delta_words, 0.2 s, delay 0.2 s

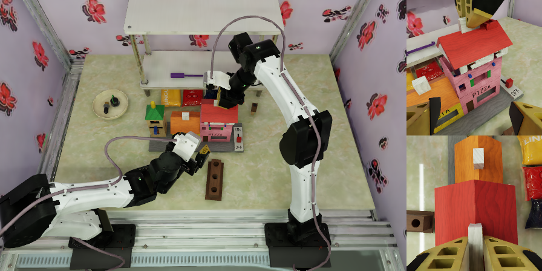R 58 741 540, -48 88 -2, 1 2 100, 10. L -21 761 405, 49 27 83, 84 10 -53, 61. Camera 952, 0 87 49, 100 0 0

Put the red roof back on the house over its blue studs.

R right 1 down 4 away 6 tipaway 1 tipright 1 close 10 L right 0 tipaway 0 close 1
